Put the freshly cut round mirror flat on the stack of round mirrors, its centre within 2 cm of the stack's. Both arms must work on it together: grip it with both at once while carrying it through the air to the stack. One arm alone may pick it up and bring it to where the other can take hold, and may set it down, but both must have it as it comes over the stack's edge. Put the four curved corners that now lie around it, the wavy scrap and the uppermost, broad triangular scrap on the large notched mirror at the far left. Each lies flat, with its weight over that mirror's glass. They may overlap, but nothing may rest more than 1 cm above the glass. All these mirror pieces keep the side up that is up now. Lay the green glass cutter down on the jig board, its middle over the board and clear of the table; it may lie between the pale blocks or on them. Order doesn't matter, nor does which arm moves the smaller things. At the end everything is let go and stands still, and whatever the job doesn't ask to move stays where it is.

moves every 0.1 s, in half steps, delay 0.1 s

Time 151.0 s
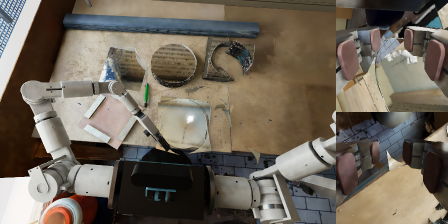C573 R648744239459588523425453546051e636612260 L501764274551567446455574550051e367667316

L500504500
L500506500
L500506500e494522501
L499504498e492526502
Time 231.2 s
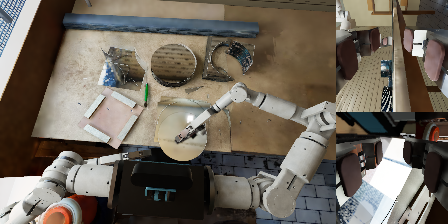C573 R524768288441568458443427462050e655667291 L478775265598499519501600503051e328726193

R504500472e505478490
R502500473e503474489
R505502474
R504500479
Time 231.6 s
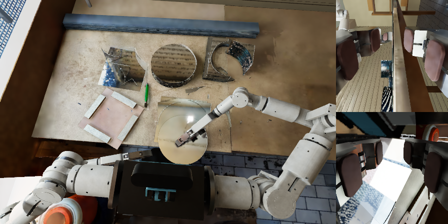C573 R524768282440568458443427462050e657664289 L478775265598499519501600503051e328726193

R502500480
R500502474
R502502476e498472492
R502494487e493466493
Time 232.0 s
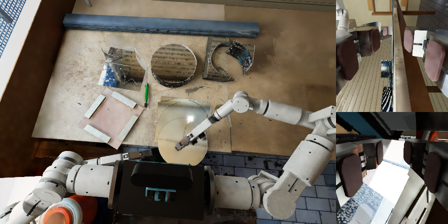C573 R524768277440568458443427462049e658662288 L478775265598499519501600503051e328726193

R503488498
R504476502
R502468503
R538454505509494492500
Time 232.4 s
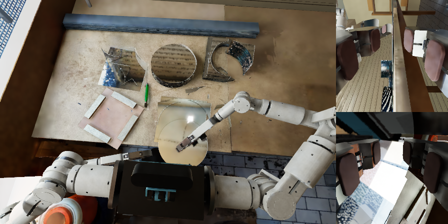C573 R526765276441569457443427462051e657656286 L478775265598499519501600503051e328726193

R575444508517486482500e494406452
R581440514520486479500e487398445
R583442513521486478500
R582440511521486480500
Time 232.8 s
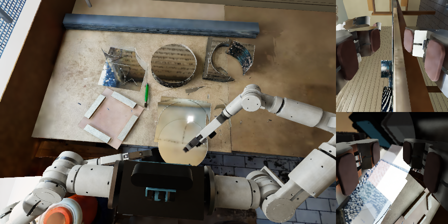C573 R541753277455580461438440449051e656641277 L478775265598499519501600503051e328726193

R580438512521486480500
R543464509512492488500e488456465
R506492506e491480489
hold
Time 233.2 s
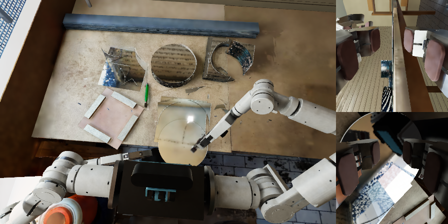C573 R553743278467588467437453438051e656631268 L478775265598499519501600503051e328726193

hold
hold
R500500496498500504500e507506500
R494504483491500512500e527530502
R488510470482502525500e554562504
